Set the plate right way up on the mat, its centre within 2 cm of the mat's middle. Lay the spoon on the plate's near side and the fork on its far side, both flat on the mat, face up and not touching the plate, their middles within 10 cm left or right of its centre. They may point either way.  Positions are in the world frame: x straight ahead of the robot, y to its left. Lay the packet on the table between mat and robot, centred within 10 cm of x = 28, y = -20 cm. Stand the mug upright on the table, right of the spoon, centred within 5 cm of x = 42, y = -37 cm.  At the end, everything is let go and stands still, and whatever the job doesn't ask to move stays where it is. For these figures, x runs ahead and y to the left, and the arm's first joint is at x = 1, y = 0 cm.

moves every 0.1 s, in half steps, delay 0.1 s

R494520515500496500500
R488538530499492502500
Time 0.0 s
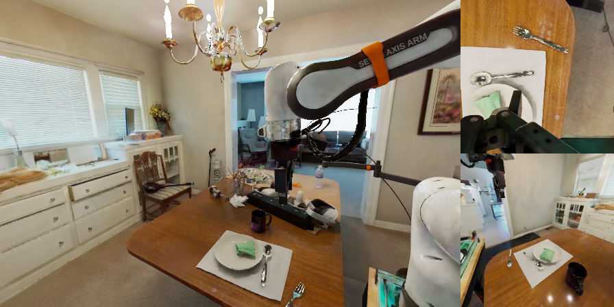C512 R543557375510600501458505409087e637469313

R475578562501486503500
R467610589500480504500
R460636608499474502500
R457650618499472502500
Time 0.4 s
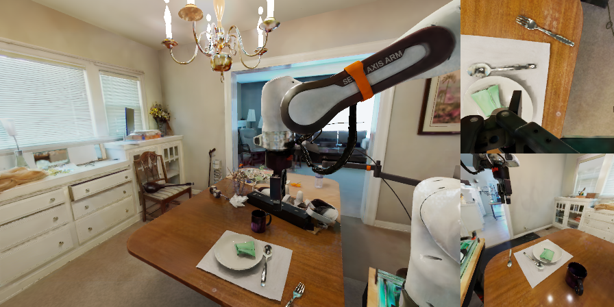C512 R538569383507600502465504406087e629466319

R454656623497470501500
R451656626499470502500
R450654628499470502500
R445650632499470502500
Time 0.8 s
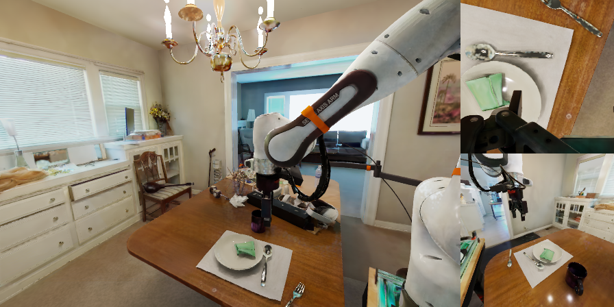C512 R533592398504600501478502403087e610464335

R442650633499470502500
R440652633499470502500
R436654632498470503500
R436656632498470503500
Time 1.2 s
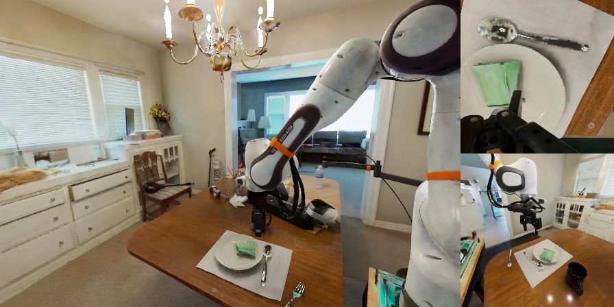C512 R527613415503600502492502400087e589470353

R437654630497472505500
R436650627497472505500
R442624605497478505500
R448598585497482505500
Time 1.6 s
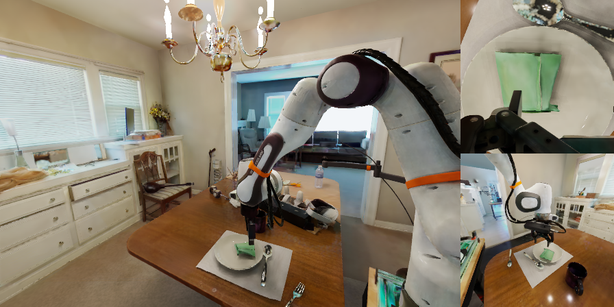C512 R522634431503600500505500400087e573483368

R457560556499488506500
R464528535501492507500
R472506521501496507500
R477494512501498507500
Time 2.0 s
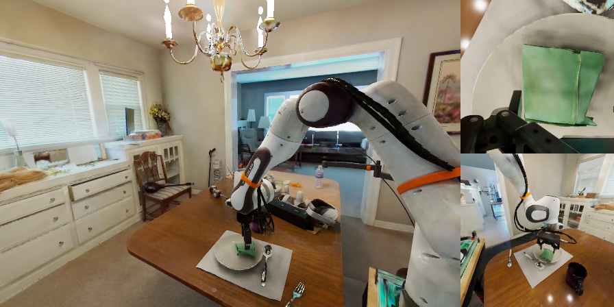C512 R518642437503600500509500400087e568492376

R483492509500498504500
R487492507
R492496507
R496498503
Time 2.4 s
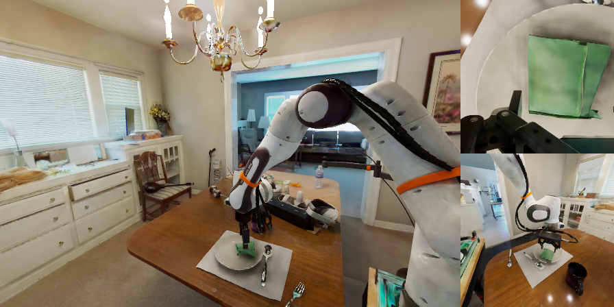C512 R517641438501600500510500401087e568492376

hold
hold
hold
hold
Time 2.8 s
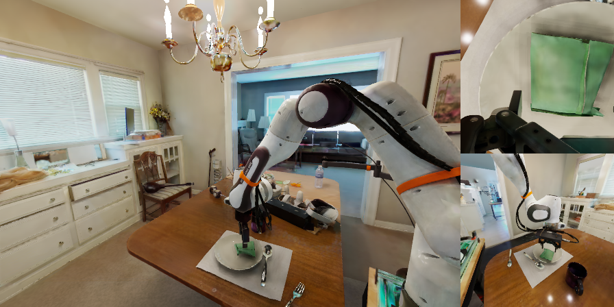C512 R516641438500600500510500401087e568493377

R499518497
R499534497500498500500
R498544499
R496548503
R495546504
R496544507
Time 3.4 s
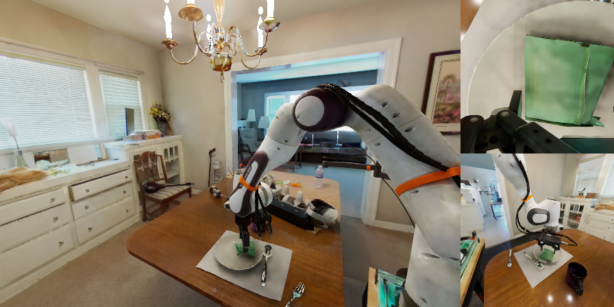C512 R517647437501600499511499401087e567496379

R495534509
R495528509
R493520508
R494516506
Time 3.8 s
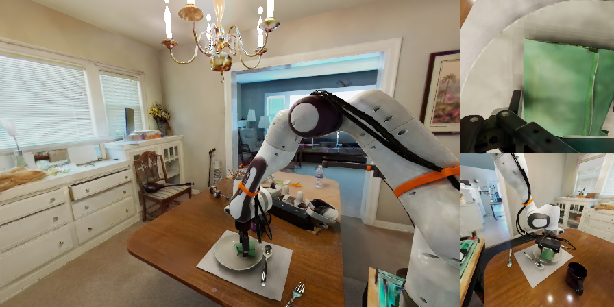C512 R517652437501600499511499401087e565499380

R494510506
R494506506
R496504507
R497502505
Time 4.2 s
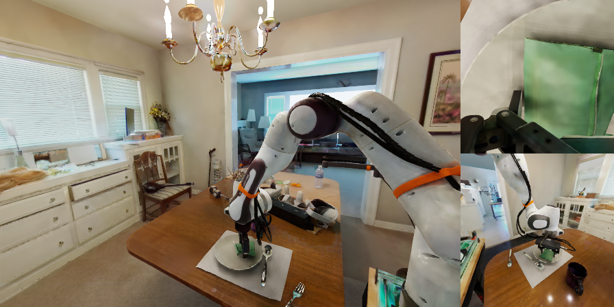C512 R516653437501600499511499401087e565500381

R497502505
R497502505
R498502503502500501460
R499502502502500501460
R499502502500500500460
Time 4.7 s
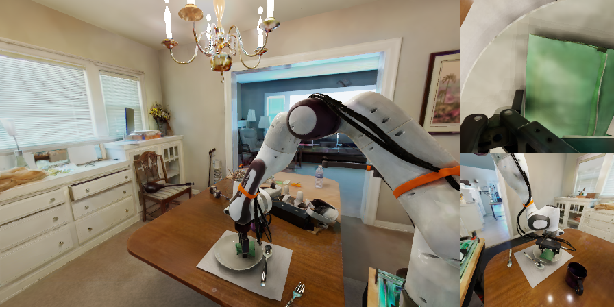C512 R516653438500600500511500401074e564500381

R500502500500500500460
R503502499500500500460
R503502499500500500460
R503488499
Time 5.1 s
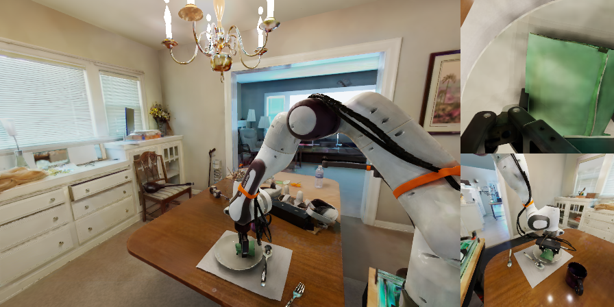C512 R516653438500600500511500401074e565500381

R501476498
R501462498
R501450498
R504434497
R506422494
R511434488
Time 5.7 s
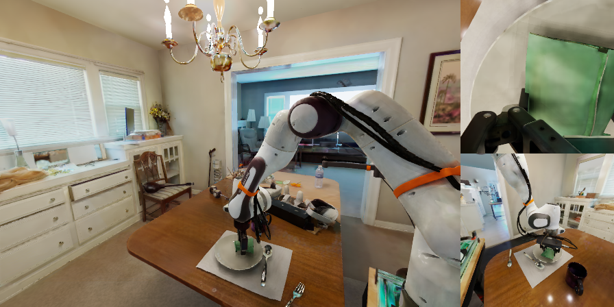C512 R514649440499600501511501401074e565498380

R516448484
R520464481
R520476481
R519480483
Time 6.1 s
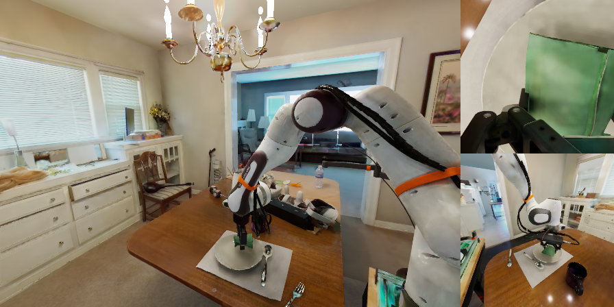C512 R514645440498600501511501401074e567495379

R518480485
R514480487
R511482492
R506488497
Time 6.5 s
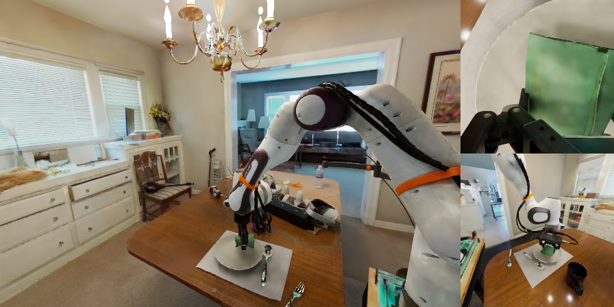C512 R516643438500600500511500401074e568494378

R504496500
hold
R501506503
R500506504
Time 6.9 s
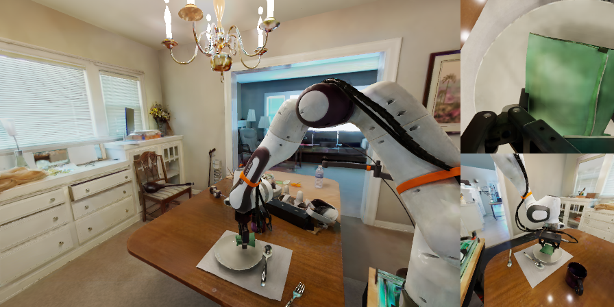C512 R516642437500600499511499401074e569492377

R499506506
R497506505
R497506505
R496506503
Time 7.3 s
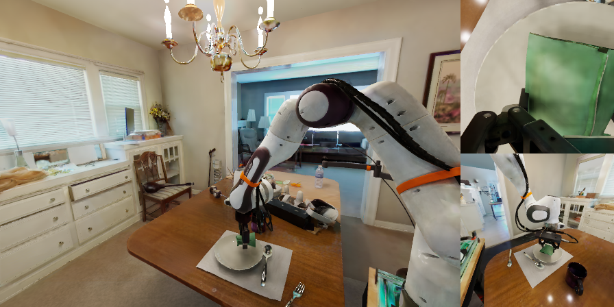C512 R517642437500600500512500401074e569492377

R496504503
R496504503
R513496498499506502490
R532486492499510502490
R579488477498526503490
R620488461499538506490
R655486447498550508490
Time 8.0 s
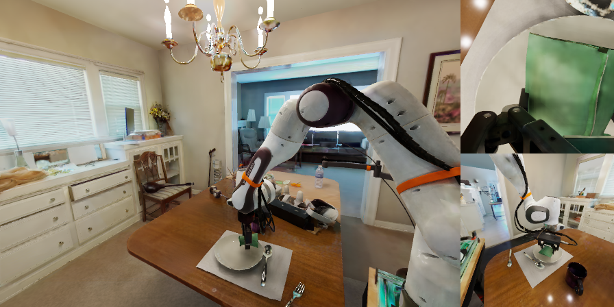C512 R524643437500600499504499400074e571491377

R676482435500554509490
R681478429500556509490
R679476425501558507490
R672474424502556505490
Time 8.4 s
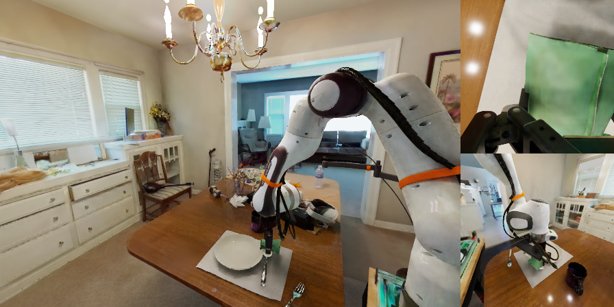C512 R550645430498600498478498403074e580485377

R670476425503556504490
R666476427502554501490
R667478430503554499490
R640492441503546499490
